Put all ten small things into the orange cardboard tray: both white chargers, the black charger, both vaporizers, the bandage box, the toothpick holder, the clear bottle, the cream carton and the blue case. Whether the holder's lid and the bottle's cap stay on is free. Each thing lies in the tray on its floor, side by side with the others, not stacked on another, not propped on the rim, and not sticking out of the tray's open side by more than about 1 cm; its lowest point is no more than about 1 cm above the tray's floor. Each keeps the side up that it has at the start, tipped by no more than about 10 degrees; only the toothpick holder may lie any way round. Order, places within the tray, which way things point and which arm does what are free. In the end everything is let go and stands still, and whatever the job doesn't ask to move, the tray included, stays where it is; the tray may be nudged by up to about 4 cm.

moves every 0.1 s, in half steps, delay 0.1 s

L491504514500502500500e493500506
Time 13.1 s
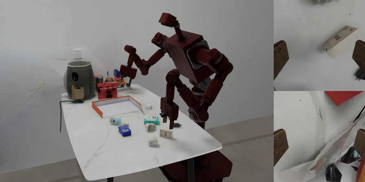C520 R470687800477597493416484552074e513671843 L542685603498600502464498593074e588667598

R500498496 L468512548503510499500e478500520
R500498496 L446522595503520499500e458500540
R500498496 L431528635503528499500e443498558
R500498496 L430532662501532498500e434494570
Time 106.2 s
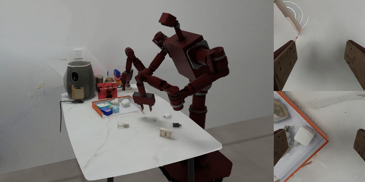C520 R472686764485599505531500595074e518670786 L517697685524589538589495454054e550636607

L611470441504566489500e512498474
L603468435506566489500e511498476
L594466435509562488500e510498478
L584466435509558488500e510498478
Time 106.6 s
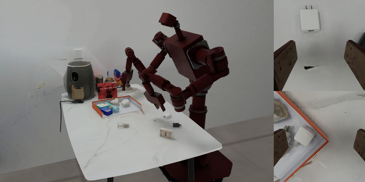C520 R472686764485599505531500595074e518670786 L541690672547585523555492417054e552635601

L572466437508554490500e509498482
L562468442508548490500e508498484
L552472447508542490500e507498486
L541476453508536490500e507498488
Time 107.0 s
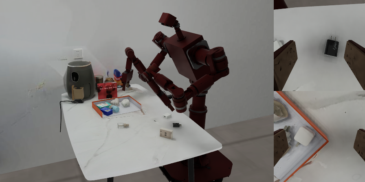C520 R472686764485599505531500595074e518670786 L555683659560580508519496402054e554635598

L532482460505528491500e506500489
L523486472504520495500e505500493
L512492485503512499500e504500495
L504498495e501500498
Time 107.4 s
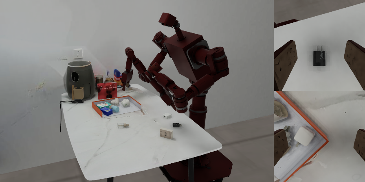C520 R472686764485599505531500595074e518670786 L561679652564577499500499400054e555635596

hold
hold
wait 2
L500512500
L500524500
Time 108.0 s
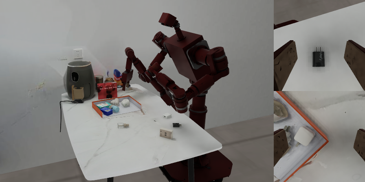C520 R472686764485599505531500595074e518670786 L562680651564577499498500400054e556635596

L499528502
L500528500
L502528501
L502526501
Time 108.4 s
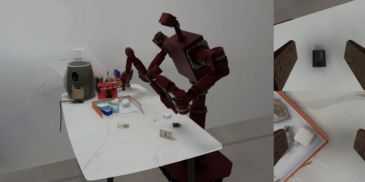C520 R472686764485599505531500595074e518670786 L562685651564577499498500400054e557638596

L499526502
L499526502501498498500
L500528500
L500528500
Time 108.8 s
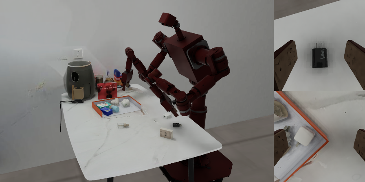C520 R472686764485599505531500595074e518670786 L562690652565576499499500400054e558640597

L500528500
L501526503
L501526503
L500528500
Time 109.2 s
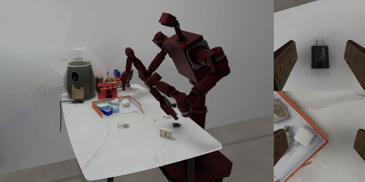C520 R472686764485599505531500595074e518670786 L562696652565576500499500400054e559643597

L500528500
L499528502
L499528502
L502524501
